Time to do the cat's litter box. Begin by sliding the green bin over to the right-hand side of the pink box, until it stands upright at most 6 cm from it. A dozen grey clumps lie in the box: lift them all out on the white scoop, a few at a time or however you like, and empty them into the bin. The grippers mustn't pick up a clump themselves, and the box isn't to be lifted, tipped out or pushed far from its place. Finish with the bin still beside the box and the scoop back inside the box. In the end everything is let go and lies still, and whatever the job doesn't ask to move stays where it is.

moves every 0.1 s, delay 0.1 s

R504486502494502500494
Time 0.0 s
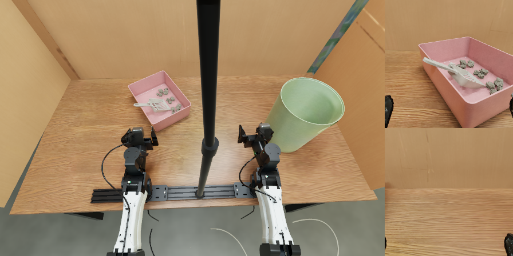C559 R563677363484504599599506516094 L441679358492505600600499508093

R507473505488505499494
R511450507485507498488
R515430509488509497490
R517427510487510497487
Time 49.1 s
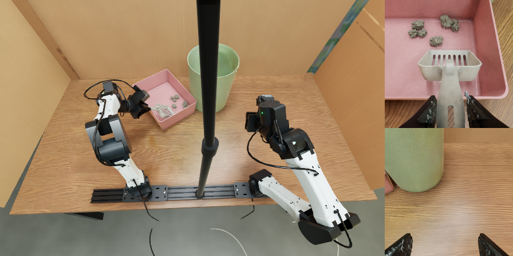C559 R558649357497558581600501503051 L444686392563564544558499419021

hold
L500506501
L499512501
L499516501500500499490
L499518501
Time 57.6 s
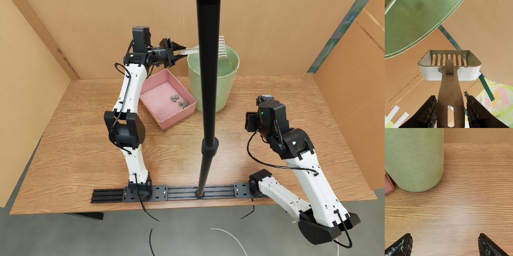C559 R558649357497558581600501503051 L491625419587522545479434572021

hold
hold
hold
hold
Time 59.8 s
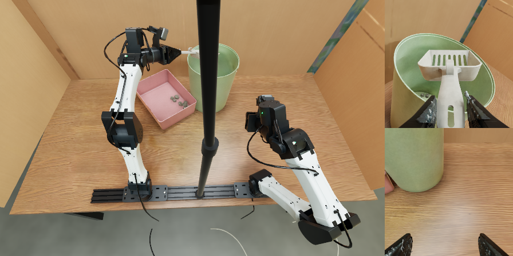C559 R558649357497558581600501503051 L482626421584522550554463425021

L464488483510499505490
L465490483510499505490
L463493484509499505490
L455494484510498506490
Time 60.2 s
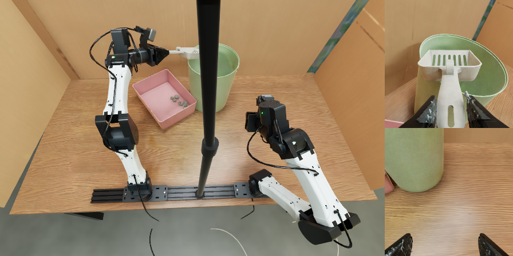C559 R558649357497558581600501503051 L468625420580523556560473425021

L465493485509499505490
L466492484509499505490
L465492483509499505490
L457491482511498506490
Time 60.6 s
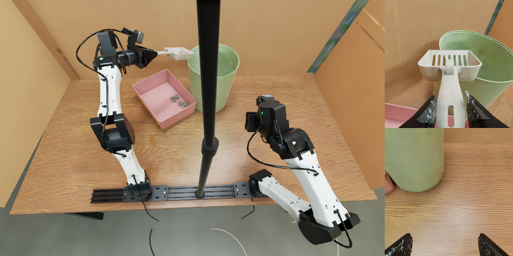C559 R558649357497558581600501503051 L455626419576524560565481426021

L467489483510499505490
L471497482509500506490
L472504481508500508490
L466510481507499510490
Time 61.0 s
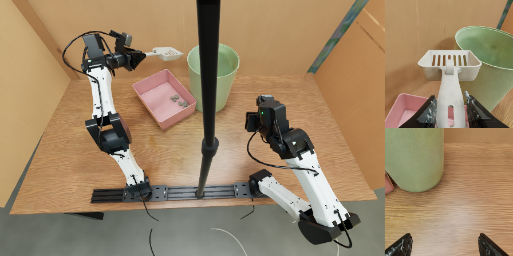C559 R558649357497558581600501503051 L445627418573524564568488428021

L479521482504500510490
L495530483502502511490
L506538483498503511490
L505526485499501509490
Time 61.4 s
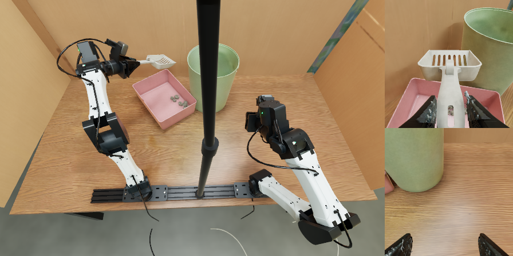C559 R558649357497558581600501503051 L438639415569532564570493428021

L507524483499502510490
L512526480498503510490
L514532477497504511490
L511524481498504508490
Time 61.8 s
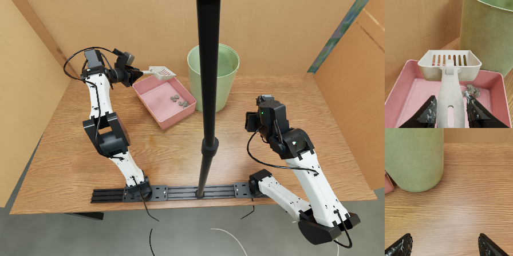C559 R558649357497558581600501503051 L440648412567540562569496428021

L509525479497504509490
L510528476497505509490
L513534472495506510490
L510524477497505508490
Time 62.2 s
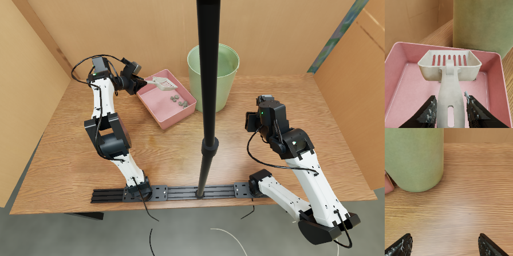C559 R558649357497558581600501503051 L444660407566551556566496425021

L510524476497506508490
L510526474497506508490
L513532471496507509490
L510522477498505507490
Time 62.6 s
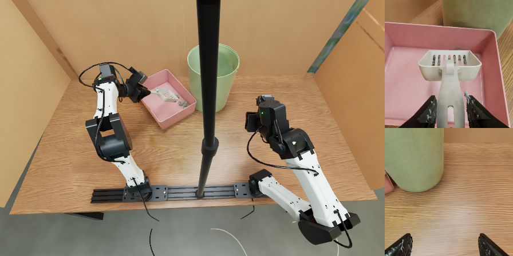C559 R558649357497558581600501503051 L446671402564560549562497422021

L507521482499504505490
L506519486501503503490
L507521486501503502490
L507518487
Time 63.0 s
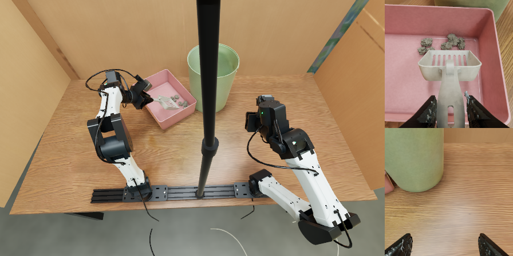C559 R558649357497558581600501503051 L448679399562563546560498420021

L506513488
L506509489
L506507489
L506506490
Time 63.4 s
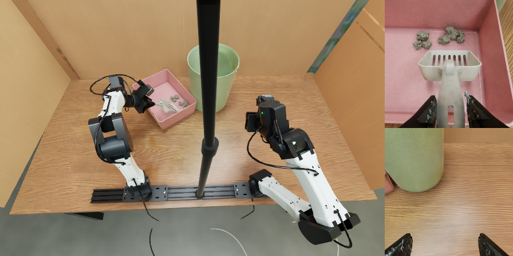C559 R558649357497558581600501503051 L449685399562564546560499420021

L506505490
L506506490
L505506490
L505504490
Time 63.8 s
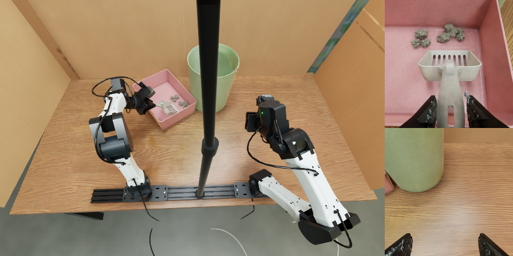C559 R558649357497558581600501503051 L449687398562564546560500420021

L505502490
L505500491
L504499491
L504499491
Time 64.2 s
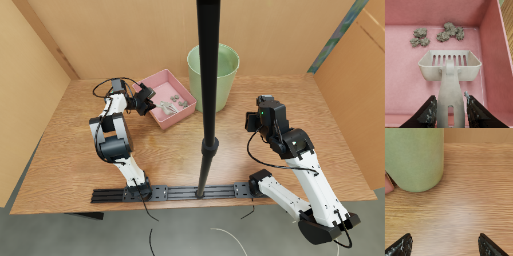C559 R558649357497558581600501503051 L449688398562564546560500420021

L504499491
L503497493
L503495495
L502496497
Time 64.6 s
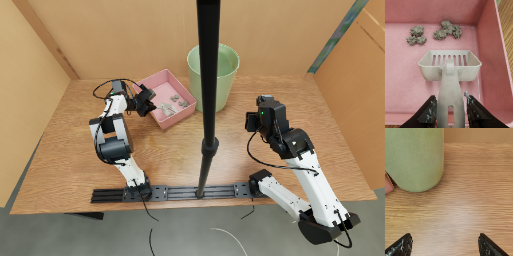C559 R558649357497558581600501503051 L450688397562564545560500420021

L502499498
hold
hold
hold
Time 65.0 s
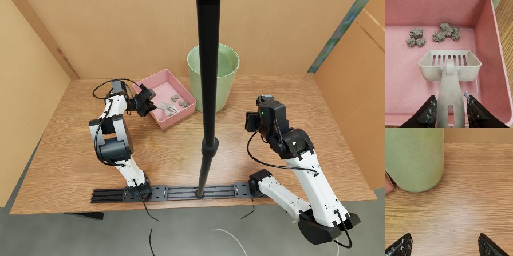C559 R558649357497558581600501503051 L450687396563563546559500419021

hold
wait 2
L500504500
L500507500
L501509501
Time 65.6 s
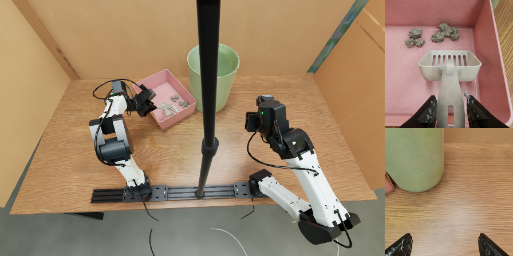C559 R558649357497558581600501503051 L450688396563563545559499419021

L501510502
L501508501
L501506501
L507503506
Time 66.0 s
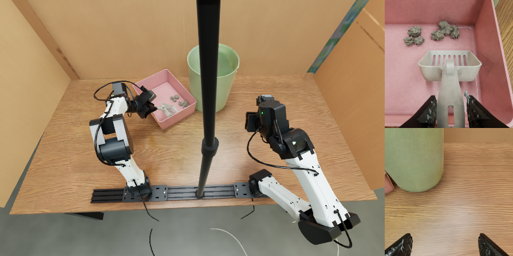C559 R558649357497558581600501503051 L450689396563563546559500419021

L513501511
L514501517
L510502522
L504503529
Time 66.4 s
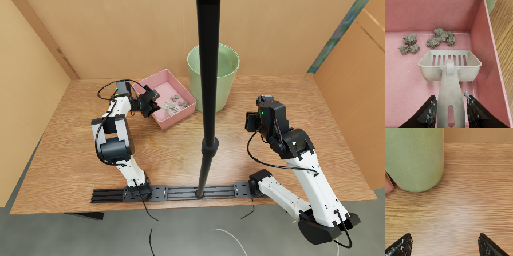C559 R558649357497558581600501503051 L456689398565562545557500418021

L501504532499497501490
L504505530499497501490
L508505527
L514505523498498501490
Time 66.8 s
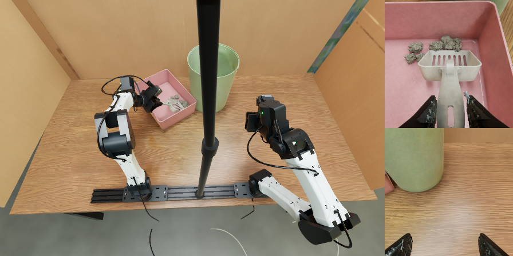C559 R558649357497558581600501503051 L457689404565562545557501418021

L516505520498498501490
L512505516
L508506513
L499507508501498497490
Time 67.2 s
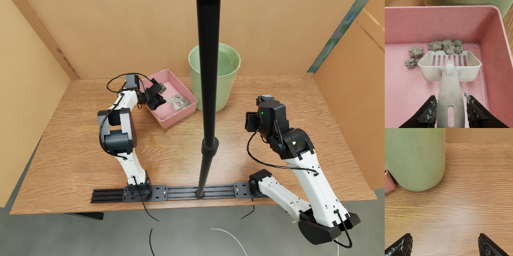C559 R558649357497558581600501503051 L461689407564563545557501418021

L494508504503499493490
L488510497507500487490
L484509489508501481490
L481503486510501478490
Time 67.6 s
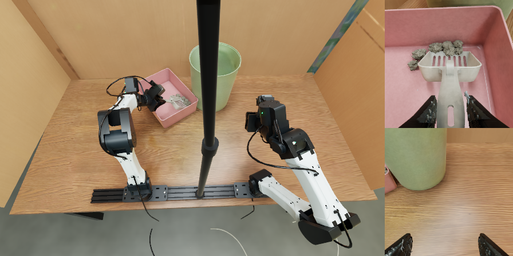C559 R558649357497558581600501503051 L460691408567555550558504418021

L481495486510501476490
L481483488511502475490
L481475490510503474490
L481470492507503476490
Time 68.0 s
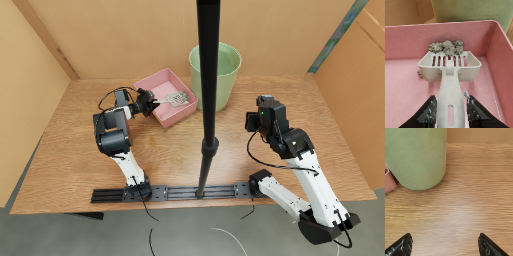C559 R558649357497558581600501503051 L452690406575530559559509420021

L482471493502504476490
L489485494496503482490
L494501495489503486490
L497511497488501491490
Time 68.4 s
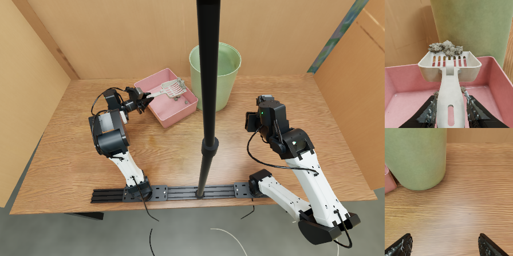C559 R558649357497558581600501503051 L448678404581508558557511419021

L495511501492499495490
L493511502494498496490
L493511503494498497490
L494510503495498498490
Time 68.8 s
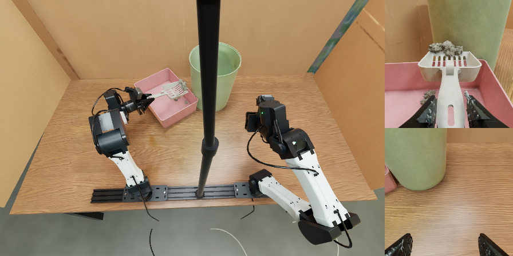C559 R558649357497558581600501503051 L448679404582508556556503417021

L496505502
L497500502
L498499502
L498499502
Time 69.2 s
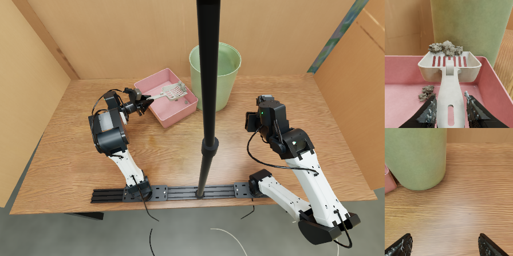C559 R558649357497558581600501503051 L447681404582508557557499418021

L499499502
L499499502
L499499502
L499499502
L499499502
L499499502
L499499502
L499498501
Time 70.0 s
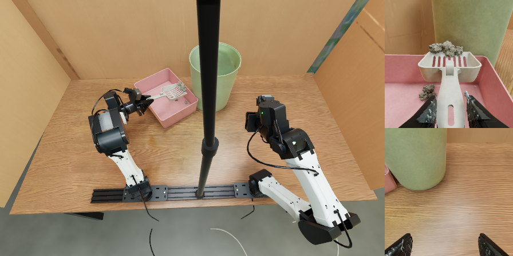C559 R558649357497558581600501503051 L447681404581509557558499418021

hold
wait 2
L499492500503498498490
L499486500504497495490
L499483497501495489490
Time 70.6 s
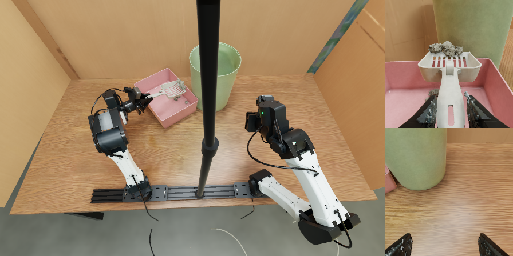C559 R558649357497558581600501503051 L446677405581505559558509419021

L499488494494494483490
L497487495490493478490
L496484497489492476490
L495472499488492478490
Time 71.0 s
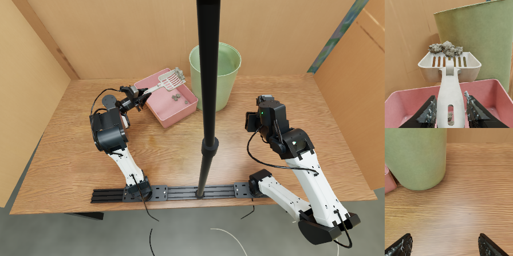C559 R558649357497558581600501503051 L446667404579491561562517423021

L494459501488492482490
L496442500492493489490
L498422497500494496490
L504414498504495501490
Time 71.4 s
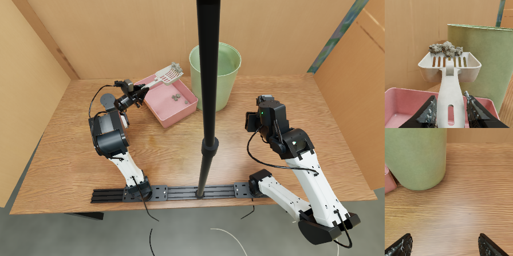C559 R558649357497558581600501503051 L444658405573489567567494426021

L510417499505497503490
L528430504505500505490
L544441508506503507490
L553459509506505508490
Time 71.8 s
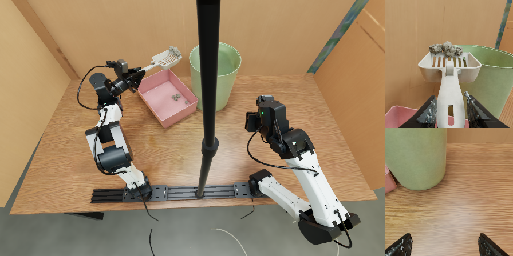C559 R558649357497558581600501503051 L449635408574493567567488426021

L549469508507505508490
L545476508507504507490
L544482510505504506490
L544489514503505506490
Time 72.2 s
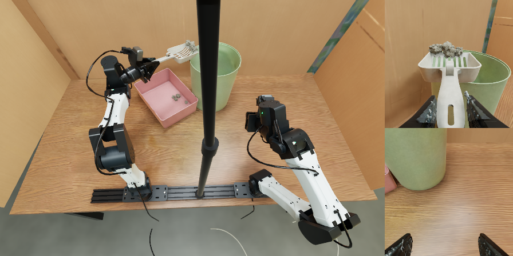C559 R558649357497558581600501503051 L463628410579497562561493421021

L543494516501505507490
L544494516500506508490
L543491513501506509490
L539489511503506509490
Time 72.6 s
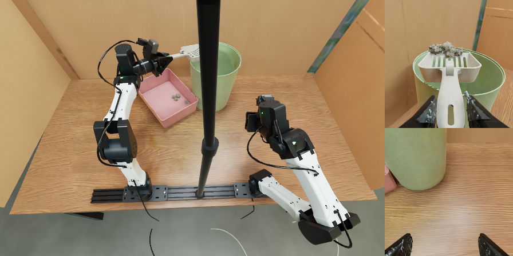C559 R558649357497558581600501503051 L477627416583505555555492417021

L532490509504505507490
L527493507504505506490
L524496506502504505490
L522496504502504505490
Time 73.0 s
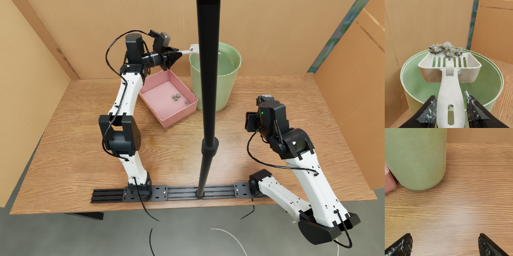C559 R558649357497558581600501503051 L485625419586512550551494414021

L520496503502504504490
L518496502503504504490
L517497502502503503490
L516498501502503503490
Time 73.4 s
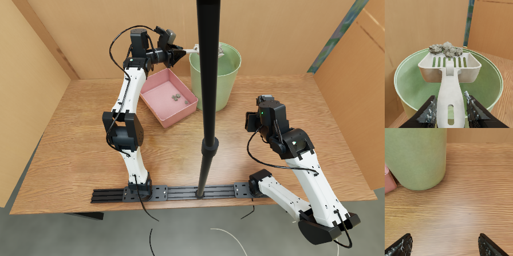C559 R558649357497558581600501503051 L490624421587516547548496412021

L516498501501503502490
L516498501501503502490
L514498500482499492490
L511499499462494482490
